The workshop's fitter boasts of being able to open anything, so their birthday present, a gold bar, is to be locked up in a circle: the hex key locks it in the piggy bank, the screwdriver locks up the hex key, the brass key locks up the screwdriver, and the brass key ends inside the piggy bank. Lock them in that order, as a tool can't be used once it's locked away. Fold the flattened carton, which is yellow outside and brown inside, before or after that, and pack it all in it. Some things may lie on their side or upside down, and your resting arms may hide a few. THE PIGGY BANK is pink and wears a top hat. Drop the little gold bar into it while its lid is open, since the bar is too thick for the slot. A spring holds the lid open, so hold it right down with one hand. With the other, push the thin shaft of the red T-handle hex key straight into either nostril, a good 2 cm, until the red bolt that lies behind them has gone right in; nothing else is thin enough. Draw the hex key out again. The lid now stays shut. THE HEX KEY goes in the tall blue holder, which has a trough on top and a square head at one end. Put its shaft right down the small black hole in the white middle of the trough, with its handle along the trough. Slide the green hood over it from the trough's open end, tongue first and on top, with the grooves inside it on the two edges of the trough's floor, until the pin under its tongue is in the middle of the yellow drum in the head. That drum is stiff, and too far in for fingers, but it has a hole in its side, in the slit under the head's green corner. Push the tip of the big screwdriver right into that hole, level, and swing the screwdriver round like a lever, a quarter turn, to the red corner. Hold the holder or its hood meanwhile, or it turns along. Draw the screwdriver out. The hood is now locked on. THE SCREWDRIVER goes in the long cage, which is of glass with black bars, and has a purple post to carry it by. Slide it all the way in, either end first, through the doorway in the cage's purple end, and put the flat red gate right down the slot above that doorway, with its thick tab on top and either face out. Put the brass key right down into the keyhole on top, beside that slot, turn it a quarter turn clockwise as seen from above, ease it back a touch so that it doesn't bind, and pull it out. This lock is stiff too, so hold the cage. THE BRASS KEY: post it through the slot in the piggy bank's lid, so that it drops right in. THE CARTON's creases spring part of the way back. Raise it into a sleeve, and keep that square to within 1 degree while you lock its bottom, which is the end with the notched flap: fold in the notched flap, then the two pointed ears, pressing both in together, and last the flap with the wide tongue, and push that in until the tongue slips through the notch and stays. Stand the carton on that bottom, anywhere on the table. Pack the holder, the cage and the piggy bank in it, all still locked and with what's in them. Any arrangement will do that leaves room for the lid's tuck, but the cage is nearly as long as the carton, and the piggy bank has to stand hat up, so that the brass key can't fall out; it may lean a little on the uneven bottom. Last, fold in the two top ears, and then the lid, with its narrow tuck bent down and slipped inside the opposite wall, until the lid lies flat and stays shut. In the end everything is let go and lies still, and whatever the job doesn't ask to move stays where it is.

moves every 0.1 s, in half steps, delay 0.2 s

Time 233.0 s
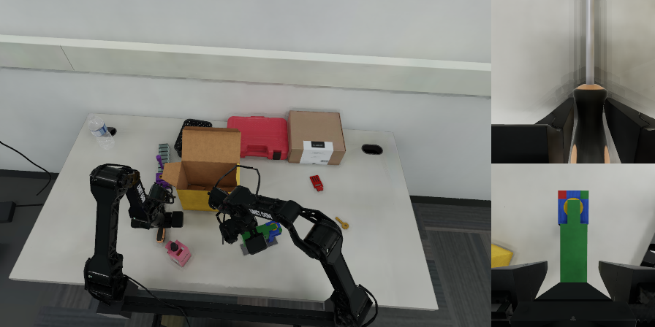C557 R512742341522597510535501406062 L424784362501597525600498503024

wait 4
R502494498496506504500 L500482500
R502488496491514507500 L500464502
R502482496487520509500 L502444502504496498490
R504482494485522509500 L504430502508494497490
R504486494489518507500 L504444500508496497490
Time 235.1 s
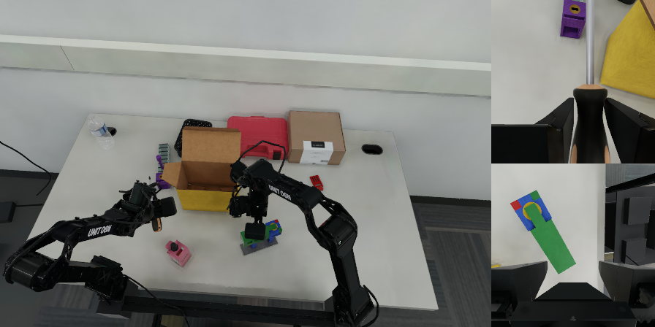C557 R513730337496596473487473405062 L428740359505581558596481519024

R504488496491516507500 L541476515515496487490
R502484494489516507500 L554480522517496485490
R502482494487520509500 L568474527521496480490
R502482496487522509500 L566476519519496480490
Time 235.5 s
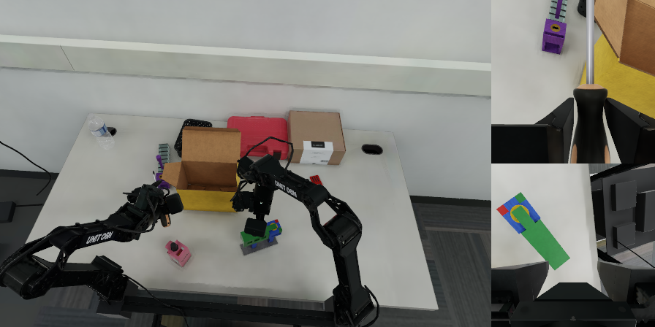C557 R514727337486593466475464410059 L438735363510571569593468520024

R502482494485522509500 L569476515516498479490
R504484496485522507500 L567480511514498479490
R502484494487520509500 L567480507514498475490
R504482494487522509500 L570478500514498475490
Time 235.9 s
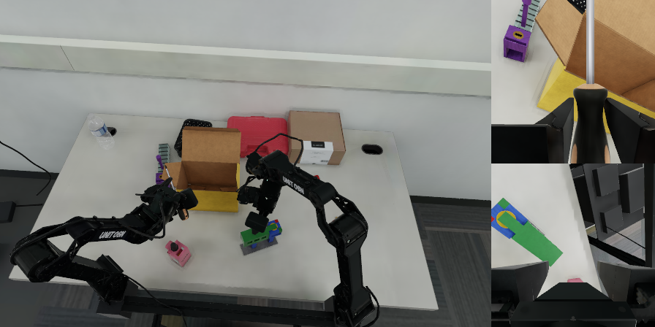C557 R514723336474588460463453420059 L452730367518560578586452517024

R502482494487520509500 L564480499512498477490
R502482496487520509500 L562482493512498475490
R502480496485524509500 L565482489512500471490
R502484494487520509500 L561482487508500473490
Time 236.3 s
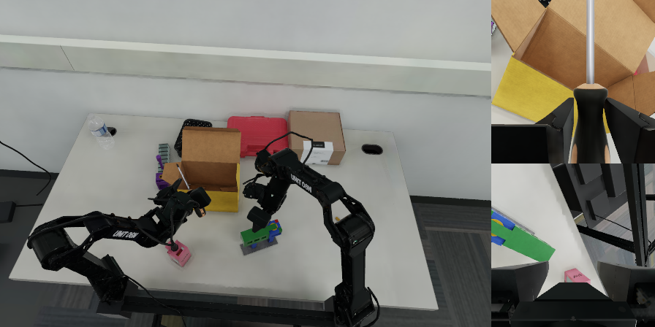C557 R514719335464583458457445429059 L463728366525551583578440514024

R504484496487520509500 L559482483506500473490
R502482496487522509500 L564480477508500471490
R502482496489520507500 L554484478506502475490
R502488498491516507500 L552484476504502472490
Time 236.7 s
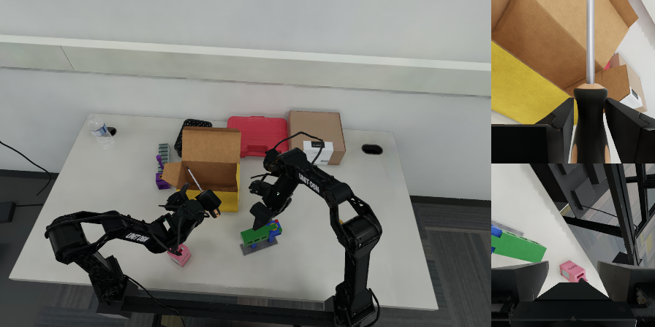C557 R515716334452576457450436442059 L476724363533540585566425510024

R500488496491512507500 L556488470504502470490
R500492498492510505500 L548486472504502474490
R500496498496506502500 L544486468502502474490
R502500500 L549488462500502470490
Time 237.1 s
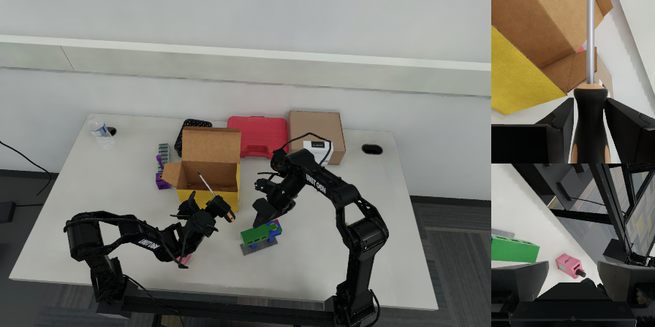C557 R515713333445572457447430451059 L487722357541531586550414507024

L544488468500502474490
L534490471500502476490
L530492470498504478490
L531492465498504478490
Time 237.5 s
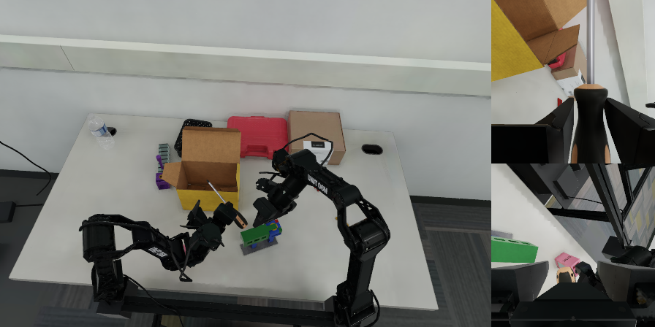C557 R515713333444571458447430452059 L494720352546524585536407506024

L522494476499502484490
L517496483499500488490
L515496483499502488490
L513496485499502488490
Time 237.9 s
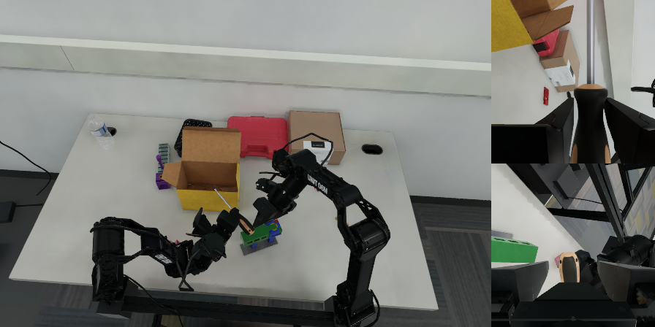C557 R515713333444571458447430452059 L499719346550519584525403506024

L509496489499502492490
L507498489500500494490
L509498489500500494490
L508496493500500494490
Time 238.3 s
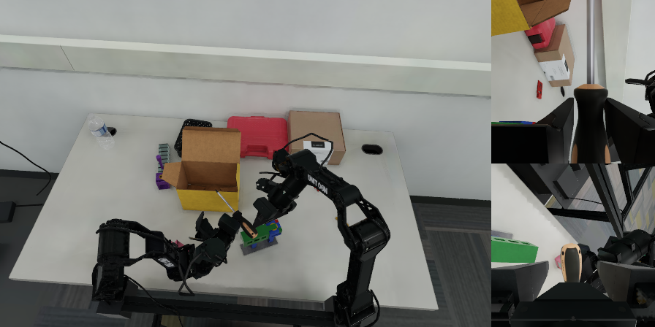C557 R515713333444571458447430452059 L501719344552516584519402507024

L506496494500502494490
L505496492500500494490
L504498494
L502498498
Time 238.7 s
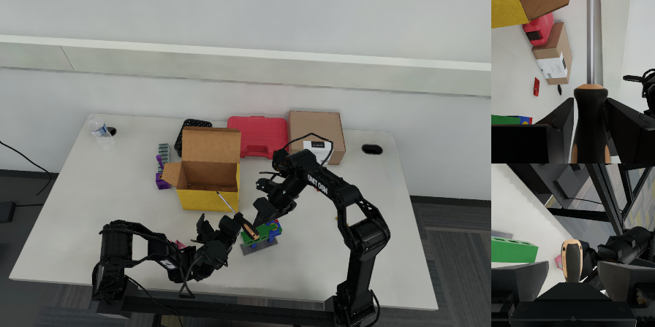C557 R515713333444571458447430452059 L503719342553514583516401507024

hold
hold
hold
hold
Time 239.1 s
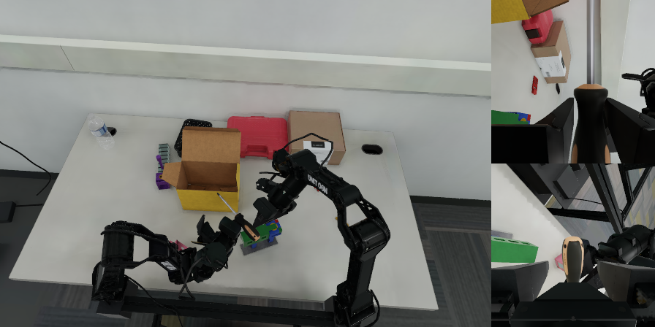C557 R515713333444571458447430452059 L503718342553514584515401507024

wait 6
R494506496
R489510491
R485516487
R483518487502500498500
R489512493
R492510495
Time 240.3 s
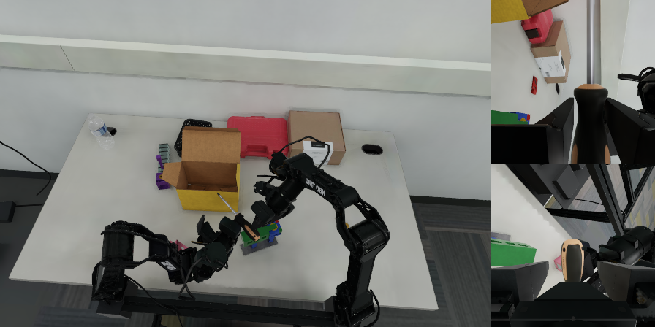C557 R513716331445572458447430452059 L503718342553514584515401507024

R494510494
R493510492
R494508496
R494508496
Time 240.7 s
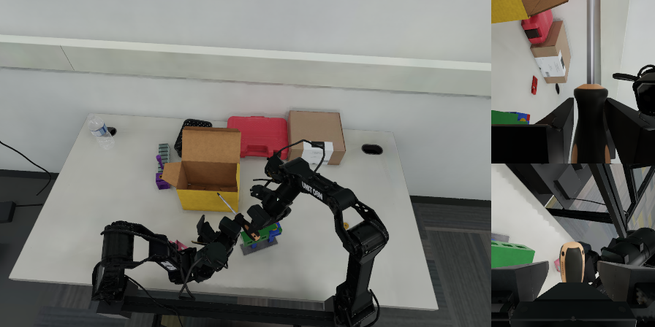C557 R511718330445572458446431451059 L503718342553514584515401507024

R494510494
R494508496
R496506496
R498504498
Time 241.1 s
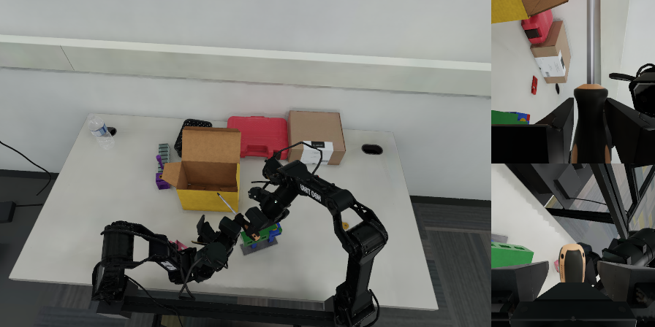C557 R510719329445572458446431451059 L503718342553514584515401507024

R500502498500500500460
R500500500500500500460
R500500500500500500460
R500500500500500500469
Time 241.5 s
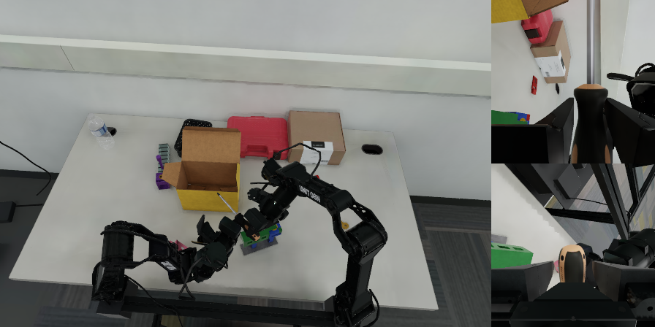C557 R510720329445573458446431451032 L503718342553514584514401507024

R498500502500500500469
R500500500500500500469
R500498500
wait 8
L500498500500500500524
L500500500500500500524
L502500500498502500520
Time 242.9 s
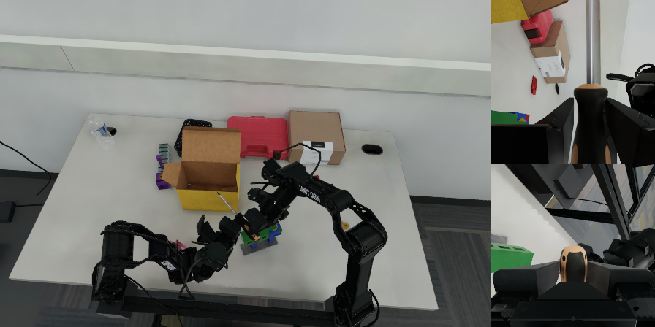C557 R510720329445573458446431451032 L503718342553514584514401507035

hold
hold
hold
hold
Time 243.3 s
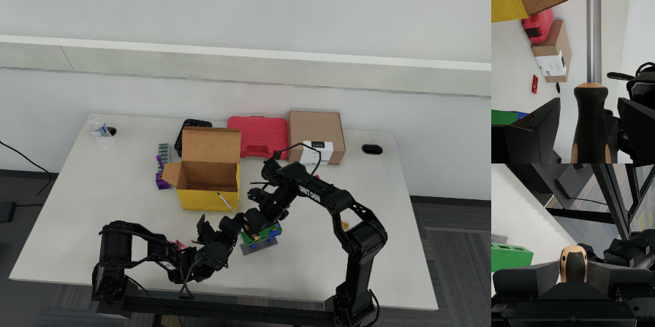C557 R510720329445573458446431451032 L503718342554515583515401508046

L493500489
L486496479
L484498473
L486496477
L489498483
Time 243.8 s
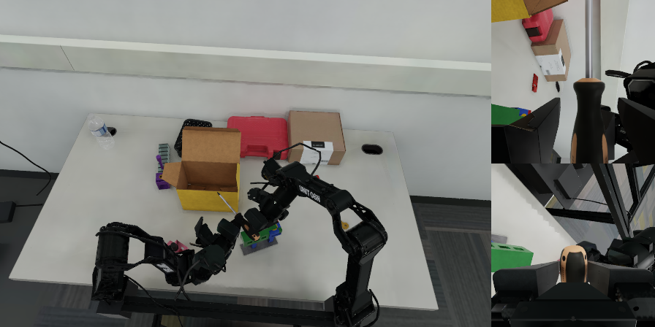C557 R510720329445573458446431451032 L501717338554514583515401507046

L491498487
L491498491
L493500489
L493500489
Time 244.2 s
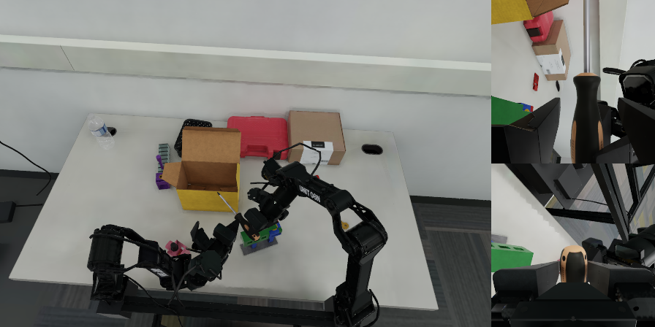C557 R510720329445573458446431451032 L499717335554514583515401507046

L493500489
L493500491
L496500494
hold
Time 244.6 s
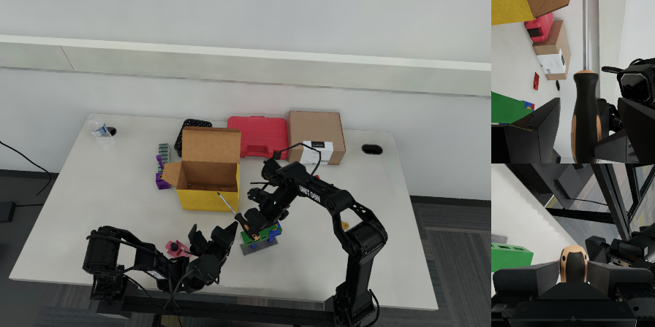C557 R510720329445573458446431451032 L498717334554514583515401507046

hold
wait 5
R516514501506506500490 L504504502500506506500
R532528503512514499490 L508508503503510512500
R548544502516518497490 L510508503505516518500
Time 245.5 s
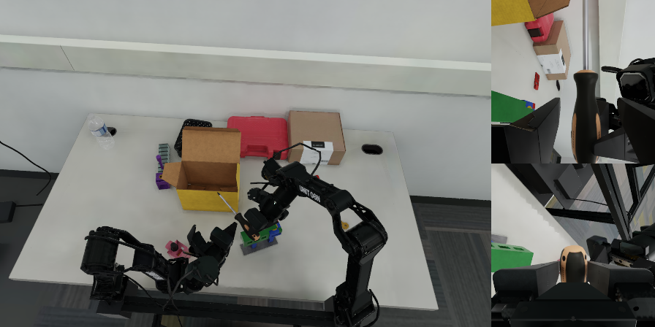C557 R510720328445573459446432451032 L498717334554514583515401507046

R556546500520518494490 L512510503506520522500
R546536496516512495490 L508508505505516516500
R548530500517506493490 L510510505505518518500
R558534501521504488490 L512510505506520522500
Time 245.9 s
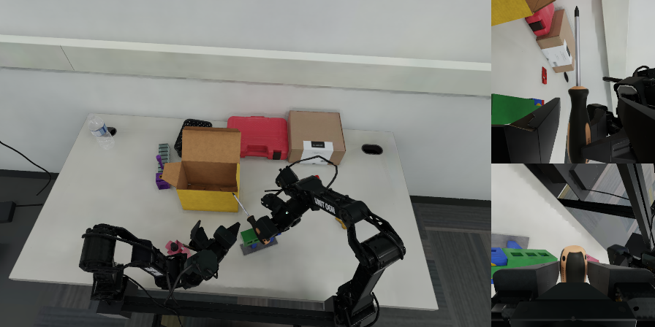C557 R520728329443579476438440449032 L500719334561520576528404502046

R552530500517502491490 L512508503503518518500
R552522500519494488490 L512510503505518518505
R562520501523488484490 L512510505506522520505
R552518500517490485490 L510508503505518518500
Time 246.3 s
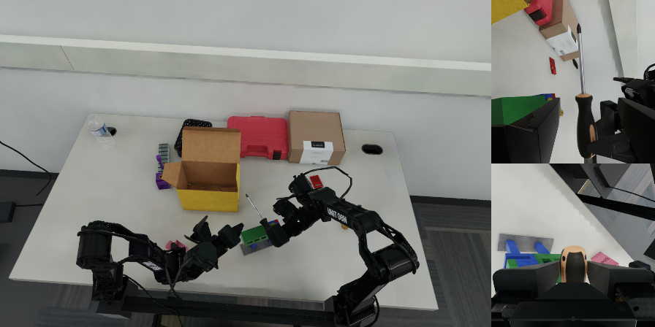C557 R530733329448584485435450443032 L502721335567526569539408496048

R554518498515488483490 L512508503505518518500
R564518497517486481490 L514510505506520520500
R556516496513488483490 L512508505505518518500
R553516490511486483490 L510508503505518518500
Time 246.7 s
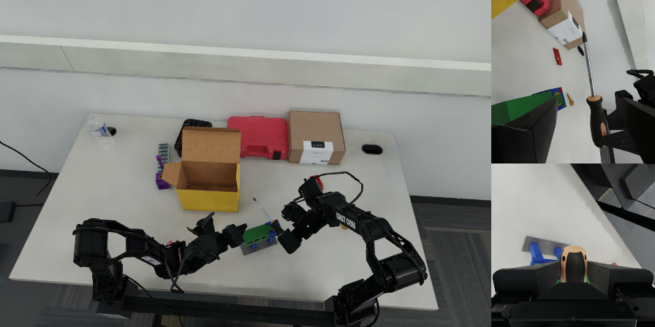C557 R543737329460591492436466431032 L504724335573533560550415486051

R561516489512482479490 L512512503506520522500
R555514490511486483490 L510508503503518518500
R555512488509486481490 L510508503505518518505
R563514481506482477490 L512512505506520520505
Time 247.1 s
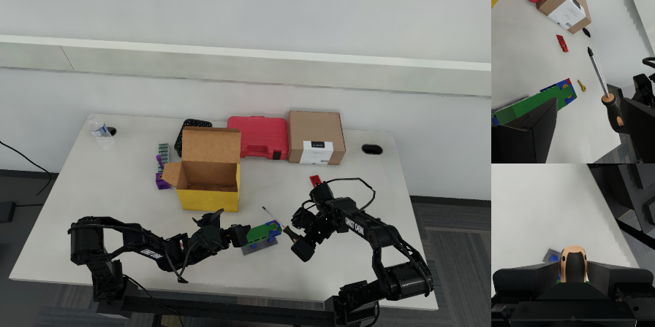C557 R554739327472596497440480422032 L505726336575542551559423477051

R555512484507484481490 L512508505505516516500
R555510482505484482490 L510508503505518518500
R561510479504482478490 L511512507506520522500
R551510480502482480490 L510508505503518518500
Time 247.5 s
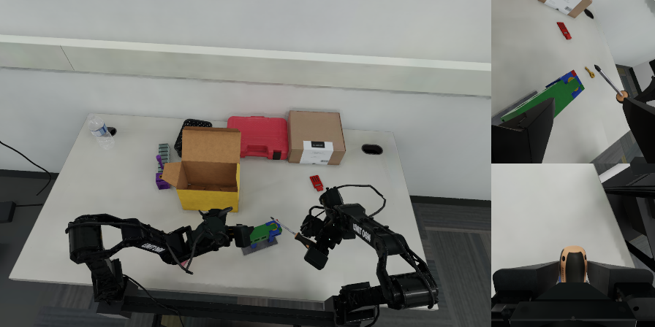C557 R564741324483598499446489416032 L507728337575549544564430469055

R547522488501486484490 L510510505505518518500
R554534492501486484490 L512512505506522522500
R542528493501490488490 L510508503505518518500
R530538500500494494490 L508510503503516516500
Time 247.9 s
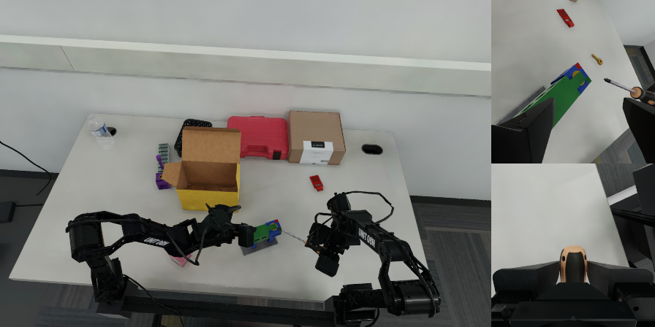C557 R576746322497600499457498410032 L509731337573560534568442455055

R527554510 L512512503504518520500
R525548508502498498490 L510510505503516518500
R518538505 L510510505506520520505
R516540503500500500490 L512514505506524524505
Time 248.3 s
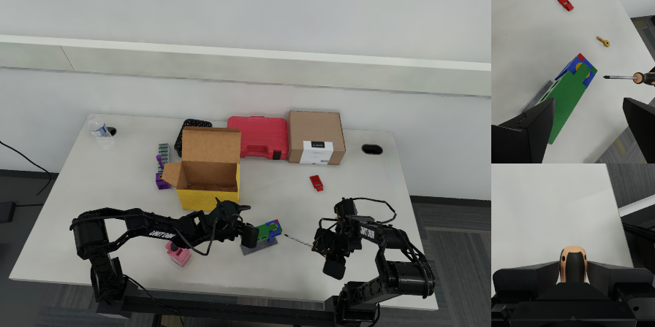C557 R580753323499600501459500409032 L511733338569567527569451447055

R510526503 L515514507508528527505
R504510500 L514516505506528528500
R500502496 L515516507506526528500
L513516507506528528500
